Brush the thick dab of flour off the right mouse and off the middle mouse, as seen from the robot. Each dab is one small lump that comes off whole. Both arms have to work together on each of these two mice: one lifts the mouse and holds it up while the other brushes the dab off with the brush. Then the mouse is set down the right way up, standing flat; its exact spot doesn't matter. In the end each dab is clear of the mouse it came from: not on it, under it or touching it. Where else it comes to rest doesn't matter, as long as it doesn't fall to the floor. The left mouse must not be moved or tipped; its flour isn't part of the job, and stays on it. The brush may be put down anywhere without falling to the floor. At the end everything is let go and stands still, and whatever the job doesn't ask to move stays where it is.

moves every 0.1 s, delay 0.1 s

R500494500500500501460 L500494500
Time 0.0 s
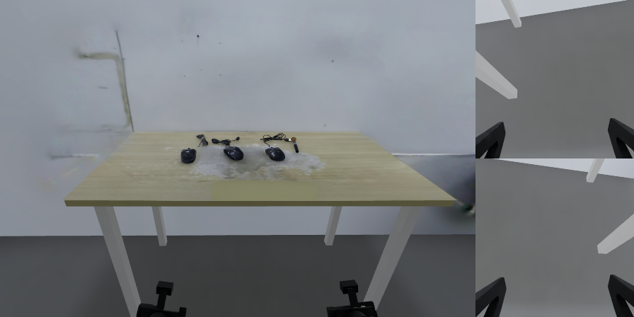C527 R586691362508563577599486502089e578659212 L445691362496562578599513495090e449659211 E500527

R501489499500500501460 L501489499500500499500
R500474498500501502465 L502475499500500497500
R500463498501501503485 L502463499501499496500
R502450499502501505500 L503450499501499495500
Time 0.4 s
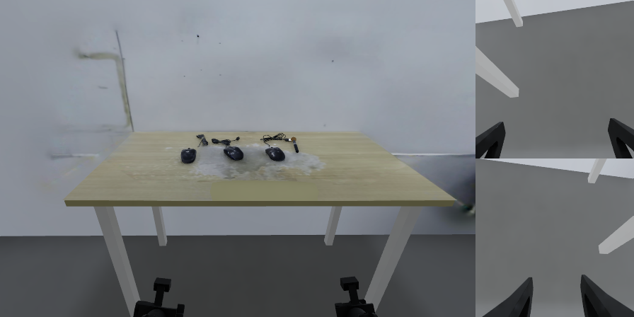C527 R585682362506563577599488502039e578659212 L444683362496563578599511496090e449659212 E500527

R501444498501501506500 L505444499501499494500
R501440499501502505500 L505441500502499494500
R499441499502502505500 L503445498501499495500
R503464499 L504466500501500497500
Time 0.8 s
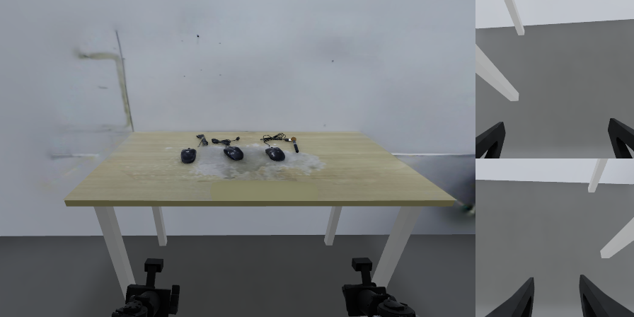C527 R584660362502560580600498499039e583658214 L445661362499561579600502500090e446658214 E500527

R504465497e596475512 L503464498e394475513
R506454495e601468519 L494452497499499502500e387466522
R502444496499500497500e601460527 L498443497498500503500e389459530
R501437497499500496500e596456534 L504436497498501504500e394454537
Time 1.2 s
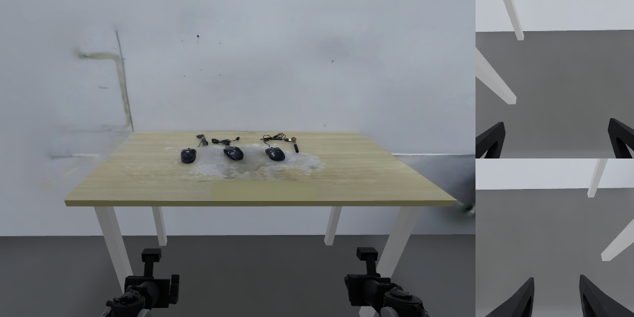C527 R584652362502561579600499498039e602653218 L446653362499561579600501500090e429654218 E500527

R500435496498500494500e591452539 L503435495497501506500e400450542
R500435496498499492500e583449542 L502434495497500508500e407446545
R500435496498499491500e575447544 L502433495497500509500e415444548
R501435496498500491500e567447545 L502432495497500509500e424443550
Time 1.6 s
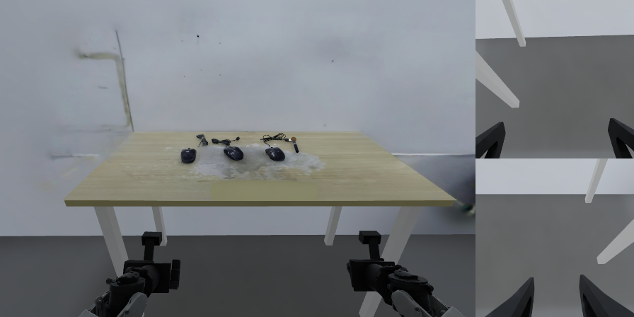C527 R583638362504562579600496498039e621643227 L448639362498562579600504500090e410644227 E500527

R501436497498500490500e553444540 L501432496497500509500e445445541
R501437498499500490500e532449529 L499434497498500510500e460445531
R501441501502498493500e519452517 L499439499502503508500e474447518
R501464501500500496500 L499463501499499505500
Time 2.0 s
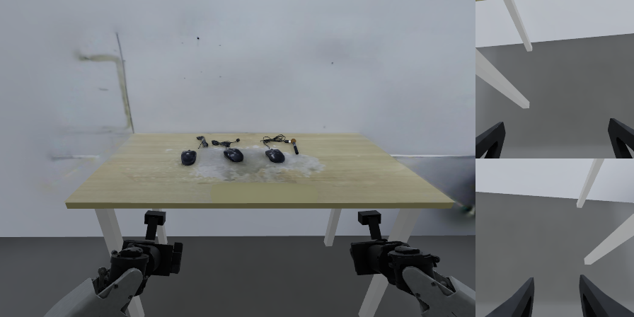C527 R581621364507561579599487501039e634633239 L447621362492560579599513500090e397634237 E500527

R500472499500500497500 L501473499500501503500
R499484498497501497500 L505487498496499502500
R499476499499500497500 L503478499499500502500
R500481500498501497500 L503482499497498502500
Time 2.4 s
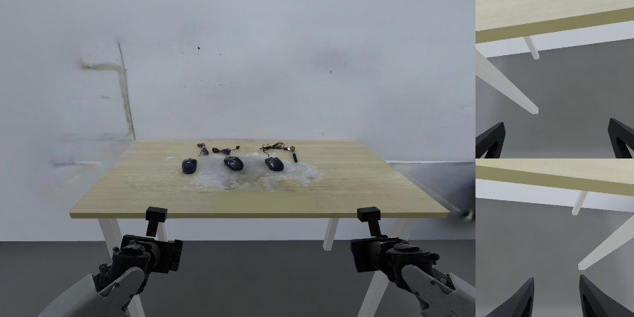C527 R580620362509561578599485500039e633628238 L447619361491560579599516499090e394629237 E500527

R499475501499500497500 L503476500499500502500
R499482500498501497500 L504484499497499502500
R499475503498501497500 L503477503499500502500
R500481503 L503483503497499502500
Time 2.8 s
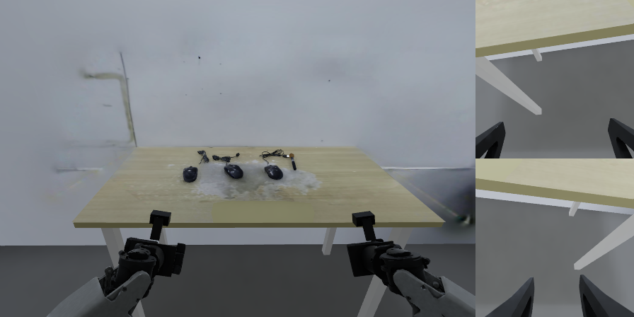C526 R581624365511562578598481501039e635629241 L449623362488561579598519500090e398630238 E500527

R498474505 L505477504497499501500
R497467509 L505468509500500500500
R498475507 L504474507499499501500
R498471510 L505472509
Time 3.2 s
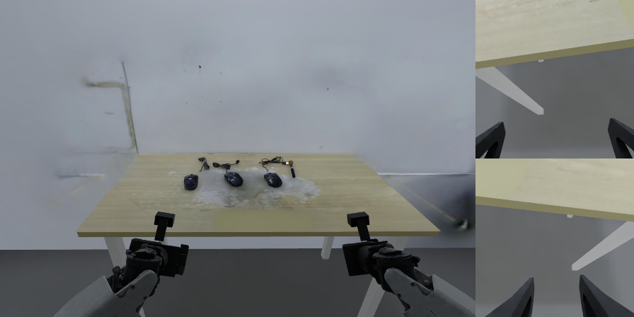C527 R577624367511562578598481501039e631629243 L448623364487561578598520501090e397630239 E500527

R497472510 L506474510
R495473510 L507473510
R498475508 L504475509
R500481506 L503482505
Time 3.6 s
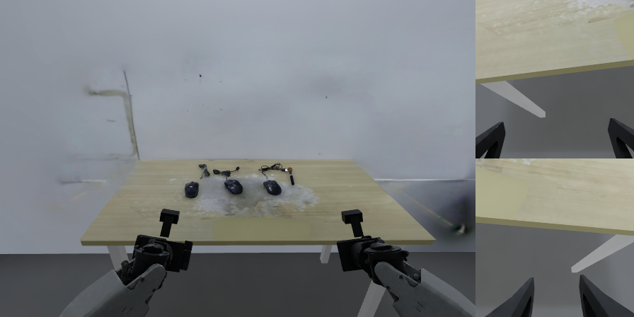C527 R581629371512562577598481501039e634633246 L454628369486561578598520501090e403634244 E500527

R500490502e500486504 L503492502
R500498500 L502499500
R500502499 L502502499
R502501500 L502502499
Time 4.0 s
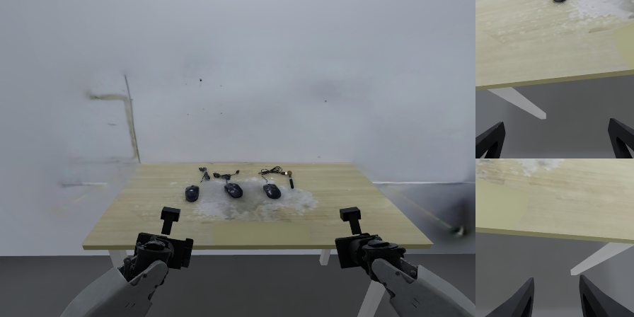C526 R577628372511562578598481501039e630632248 L451628370486561578598521501090e401633245 E500527

R502502499 L502502499
R502502499 L502502499
R502501499
hold
hold
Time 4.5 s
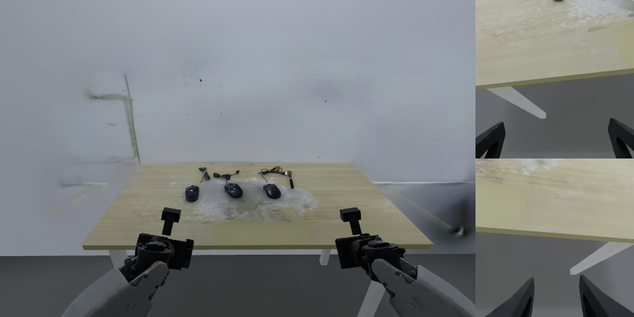C526 R577628372512562577598480501039e631631248 L452628370486562578598521501090e402633246 E500527

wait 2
B504497500
B507494500
B511490500
B514488500
B515487500
B516486500
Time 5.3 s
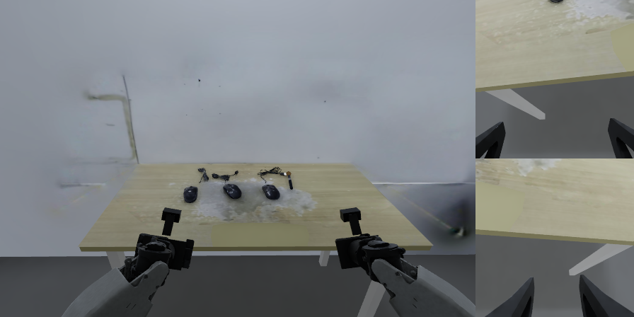C527 R578630372512562577598480500039e631633247 L452629370487562578598521500090e401634245 E500527

B516486500
B516486500
B516487500
B515487500
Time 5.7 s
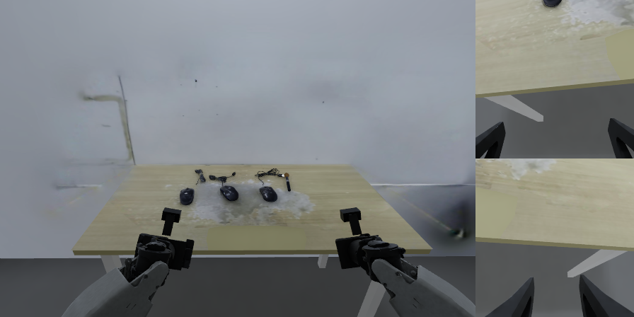C527 R580632374513562577598480500039e632635249 L454631373487562578598521500090e402636248 E500527

B515487500
B515487500
B515487500
B516487500
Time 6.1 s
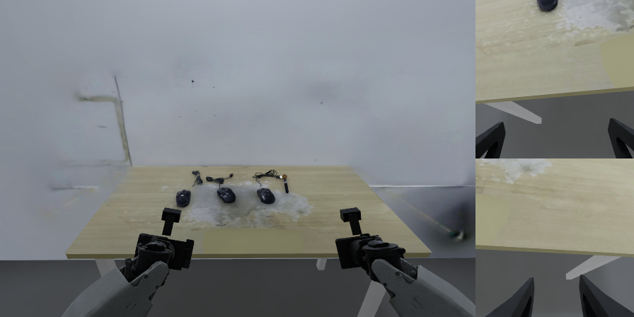C528 R578635367513562577598480499039e629638242 L452635367488562578598521499090e399639243 E500527

B516486500
B516486500
B516486500
B516487500
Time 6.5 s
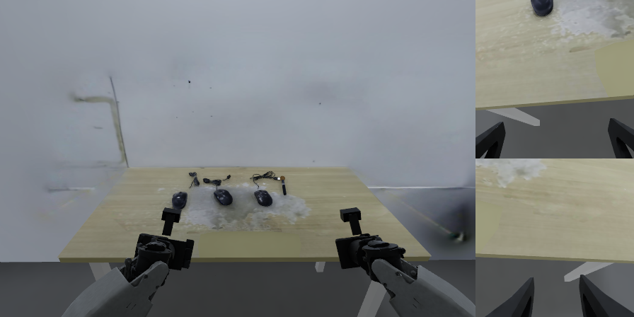C527 R579631371513562577598480499039e630634246 L453631370487562578598521499090e401635246 E500527

B515487500
B515487500
B515487500
B516487500
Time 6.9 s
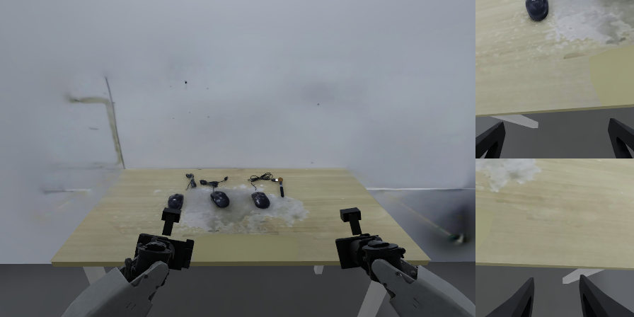C527 R579625371512562577598480500039e632627247 L453624370487562578598521500090e402629245 E500527

B516486500
B516486500
B516486500
B516487500
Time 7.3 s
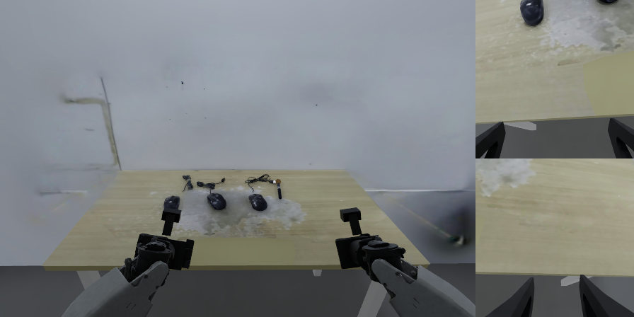C528 R577632370513562577598480499039e628635245 L451632370488562578598521499090e399637245 E500527

B515487500
B515487500
B515487500
B516487500
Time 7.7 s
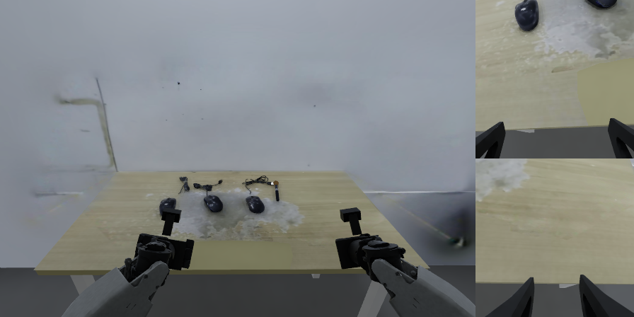C526 R577628374513562577598480499039e628631249 L451628373488562578598521499090e399632249 E500527

B516486500
B516486500
B516486500
B516487500
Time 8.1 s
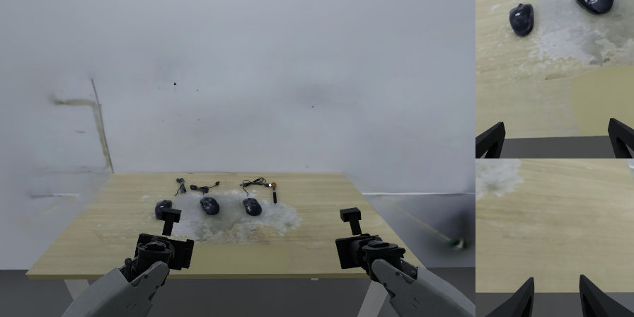C527 R582629370513562577598480500039e635632245 L457629368487562578598521500090e405633244 E500527

B515487500
B515487500
B515487500
B516487500
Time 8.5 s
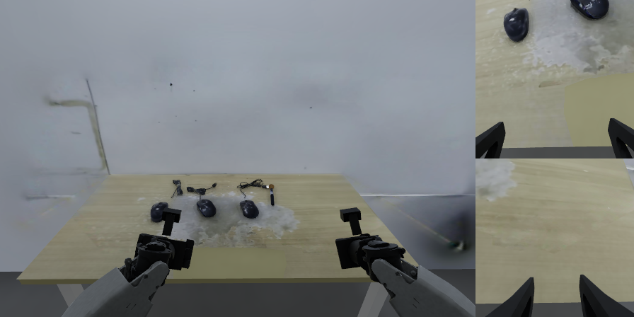C527 R580630372512562577598480501039e633633248 L454630370487562578598521500090e404634246 E500527

B516487500
B516486500
B516486500
B515486500
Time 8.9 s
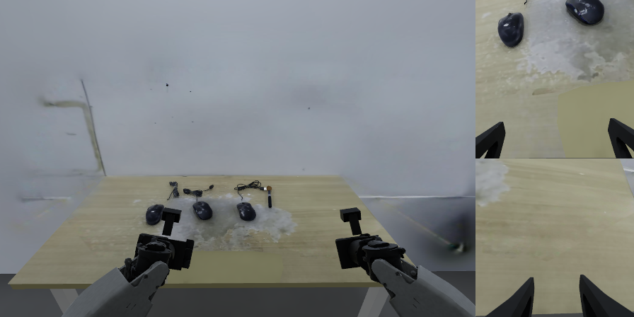C526 R578627372513562577598480499039e629630247 L452627372488562578598521499090e400631248 E500527

B515486500
B515487500
B516487500
B516487500
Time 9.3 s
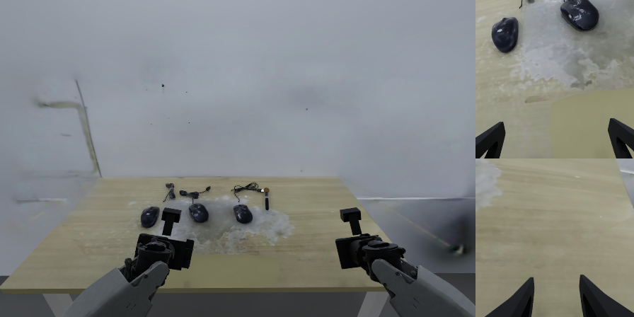C527 R579629372513562577598480500039e631632248 L454629371487562578598521500090e402633247 E500527

B516487500
B516487500
B516487500
B515487500
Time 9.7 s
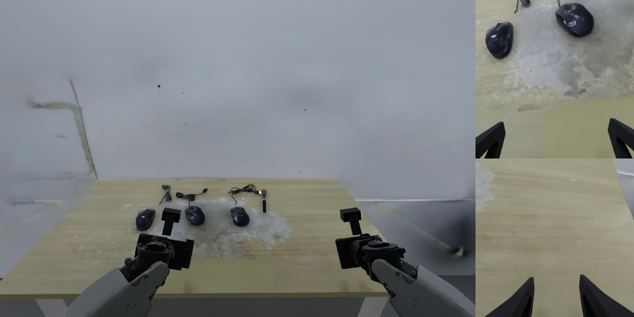C527 R578630373513562577598480500039e631633248 L453630372487562578598521500090e401635248 E500527

B515486500
B515486500
B516486500
B516486500
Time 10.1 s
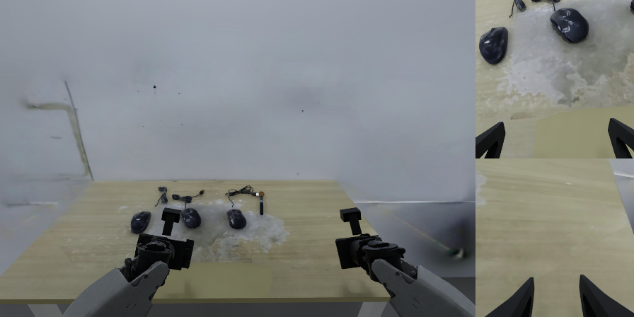C527 R580629371513562577598480499039e632632246 L455629370488562578598521499090e402634246 E500527

B512490500
B508493500
B505496500
hold
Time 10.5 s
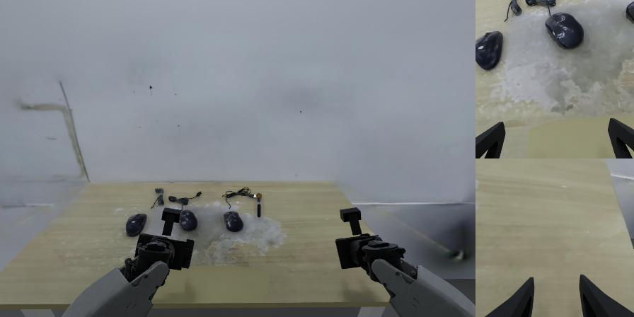C526 R578628373513562577598480500039e630631248 L453628372487562578598521500090e401633247 E500527

hold
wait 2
R495499505 L500499503500499500500
R491500510 L501500507501499499500
R482502519501501501500 L502501513502497498500
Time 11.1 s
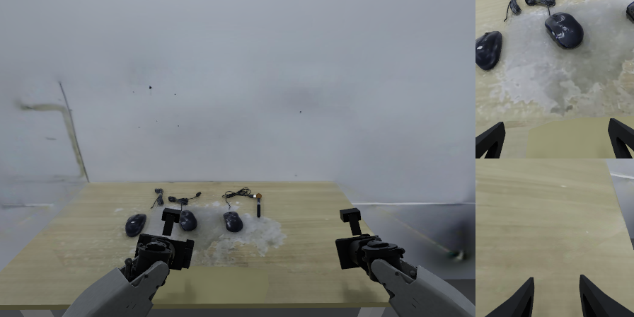C527 R577631371513563577598480499039e628633247 L452631370487562577598520500090e402635246 E500527

R475499526502501503500 L503500518502496498500
R479498521502500503500e489496522 L503498515502497498500
R479497521502500503500e492493523 L504498515502497498500
R481497525502501502500 L502499518503496498500
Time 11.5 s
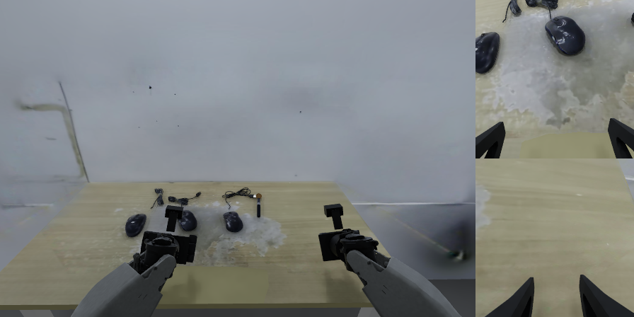C527 R568633378511562578598483499039e621634254 L454632375486561578598518504090e406636249 E500527

R477498531503501502500 L502499521503495497500
R480496521502500502500 L503498514502497498500
R477499518501499503500 L504499513502498498500e504497511
R476501522502500503500e485495521 L502500517502497498500e505496512
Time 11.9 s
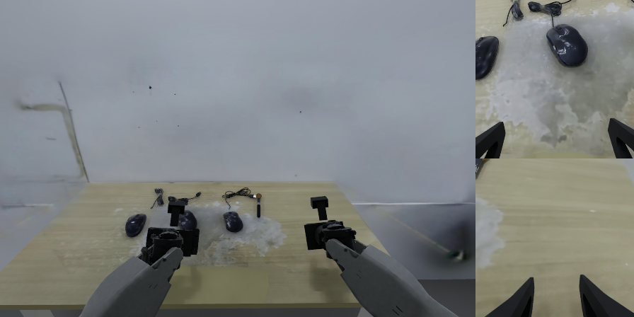C527 R561633388511560579599485497039e615633263 L455633381484560579599514509090e410637253 E500527

R475503529502501503500e481493525 L501498521503496498500
R480496521 L499496516503496498500
R480495520502500502500 L503497514502497498500
R478497524503500502500 L503500516502496498500
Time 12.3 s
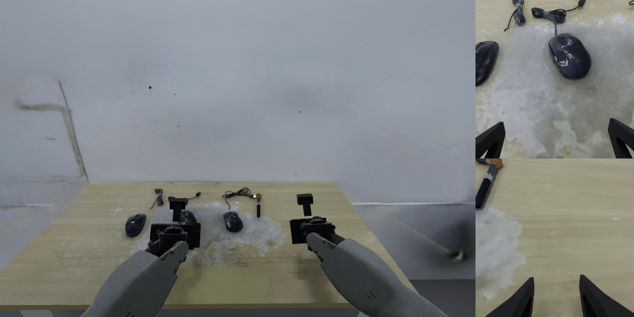C527 R553634396510559580599488497039e609632270 L454634387481558579598512514090e413636257 E500527

R475501529502501503500 L504498520503496497500
R477499519 L503498514502497498500
R477497519502500502500 L503499514502497498500
R477498524502500502500 L502500517503496498500
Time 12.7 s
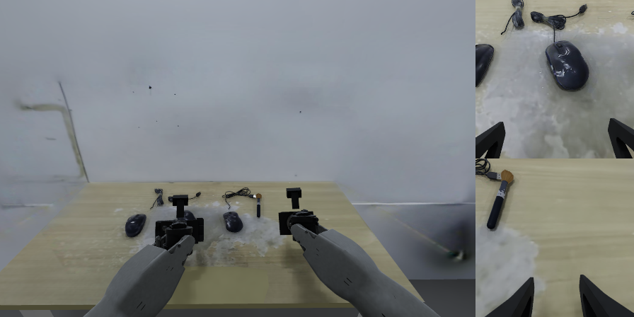C527 R545635405509557582600491496039e601631276 L455635393479557580598509519090e417637260 E500527

R475501529502501503500 L503500521503496497500
R478497519502500503500 L504498514502498498500e520504507
R478497518e474497511 L503497514502497498500e523505506
R477499523502500502500e470496513 L504501516502496498500
